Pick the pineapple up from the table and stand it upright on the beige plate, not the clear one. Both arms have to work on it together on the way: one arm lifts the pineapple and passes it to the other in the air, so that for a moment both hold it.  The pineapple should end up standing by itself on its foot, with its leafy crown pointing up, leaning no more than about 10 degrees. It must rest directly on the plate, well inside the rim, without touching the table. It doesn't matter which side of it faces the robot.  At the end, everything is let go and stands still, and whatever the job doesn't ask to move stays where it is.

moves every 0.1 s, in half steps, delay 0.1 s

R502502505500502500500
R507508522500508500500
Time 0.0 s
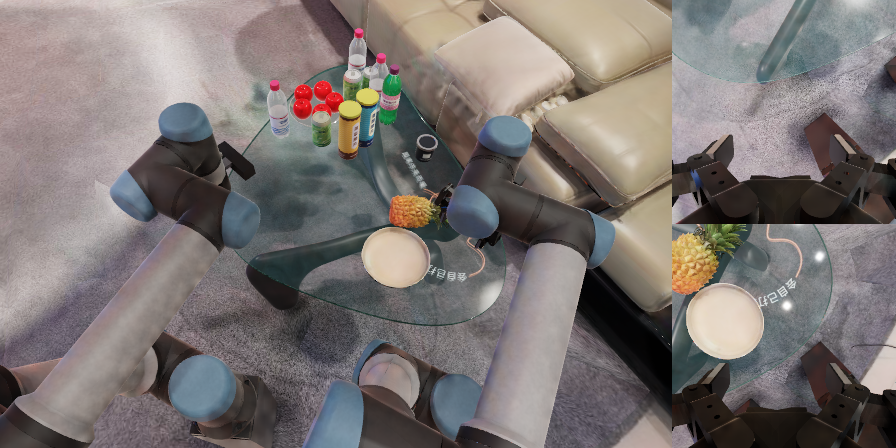C557 R567690369502600500569499428085 L439691376501600499570499429085

R514520547500518500500
R521534575500530500500
R528550605502542501500
R531570631501552503500
R532590653501560503500
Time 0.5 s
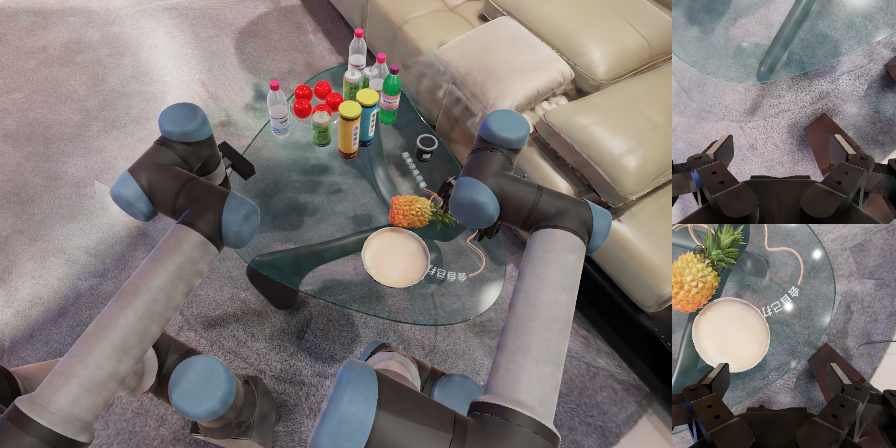C557 R570694379502600500558499419085 L439691376501600499570499429085

R530610667501566503500
R525628673499570502500
R517644673499572502500
R511656666499572502500
R502660655499570502500
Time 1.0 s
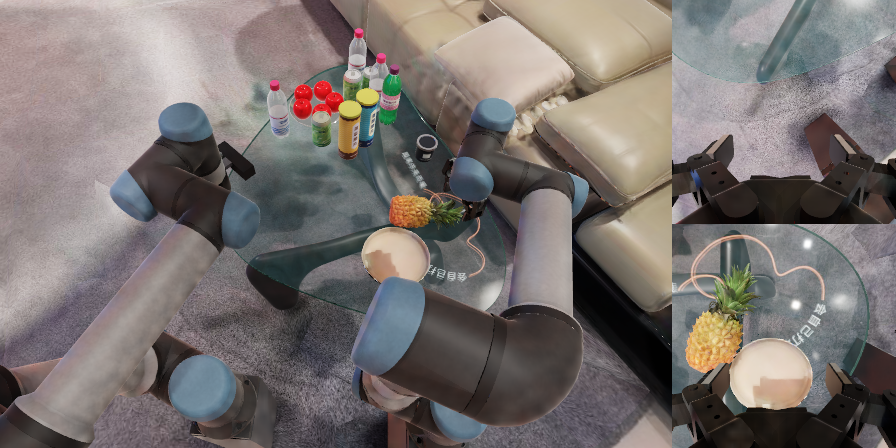C557 R574712404501600500527500404085 L439691376501600499570499429085

R498658637499566502500
R492646616499558502500
R492626592499548502500
R490596566499534502500
R492564542500522500500
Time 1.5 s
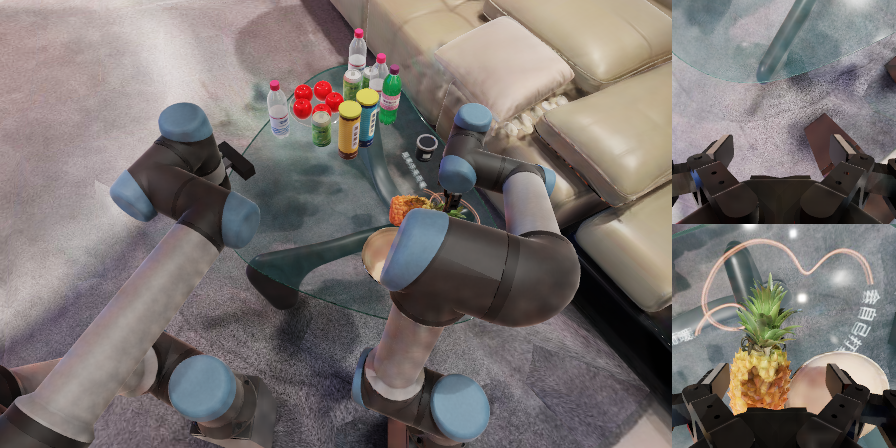C557 R574733423500600500496500400085 L439691376501600499570499429085

R494538523500512500500
R496520511500506500500
R498512506
R499506502
R500506500
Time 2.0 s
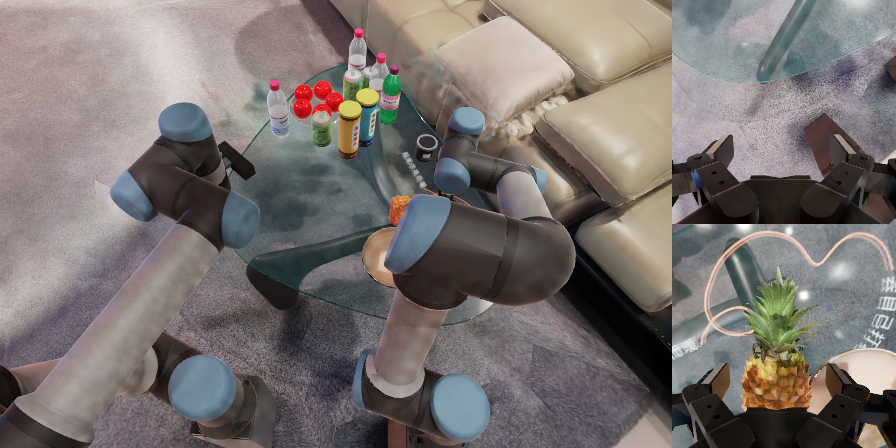C557 R573737426500600500491500400085 L439691376501600499570499429085

R498504499
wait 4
R501512498
R500524500
R500536500500502500500
R500544500
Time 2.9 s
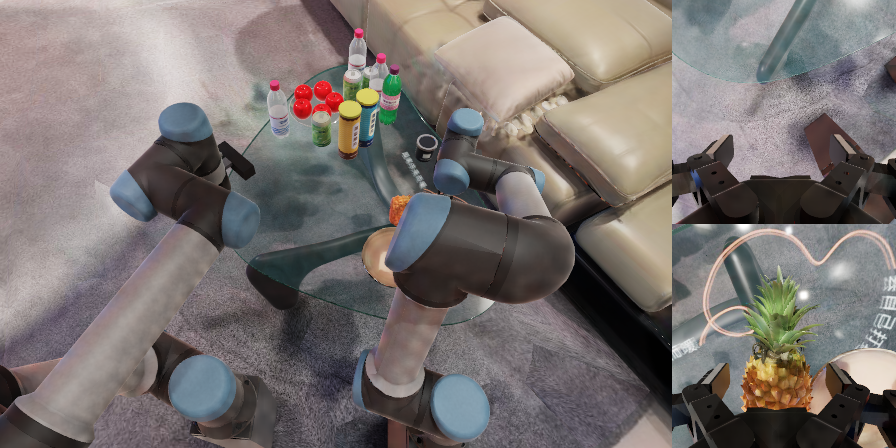C557 R573739426500600500491500400085 L439691376501600499570499429085

R500548500
R500550500
R500540500
R500540500
R501542498
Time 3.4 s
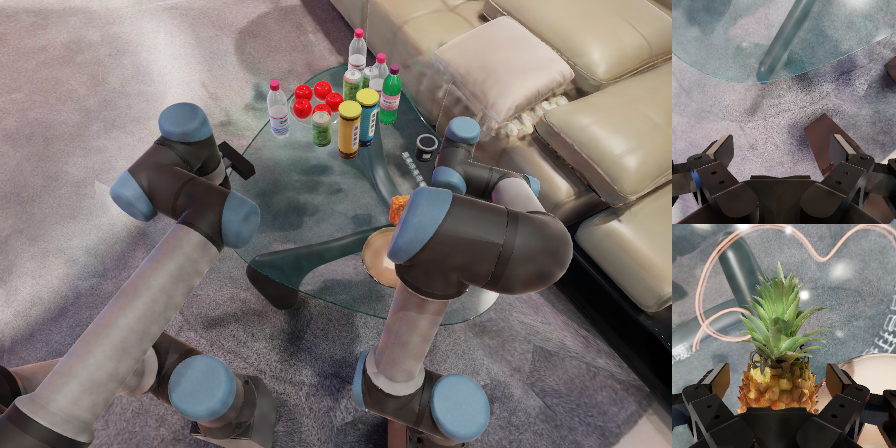C557 R573746426500600500490500401085 L439691376501600499570499429085

R501544498
R499548497
R499548497
R501550498
R501550498
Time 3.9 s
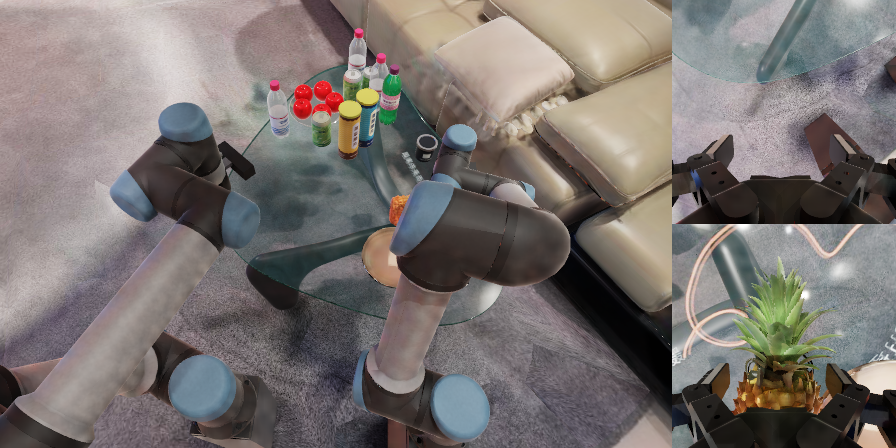C557 R573752426500600500490500401085 L439691376501600499570499429085

R501542498
R501534498
R499522497499502502490
R499514497499502502490
R499508497499502502471
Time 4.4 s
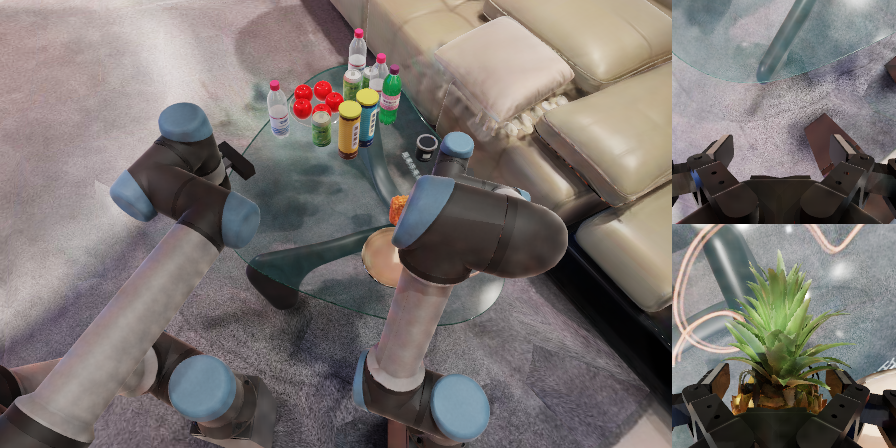C557 R573758426500600500490500401085 L439691376501600499570499429085

R501506498500502500471
R501504498500500500460
R503504499500500500460
R503502499500500500460
R503502499500500500460
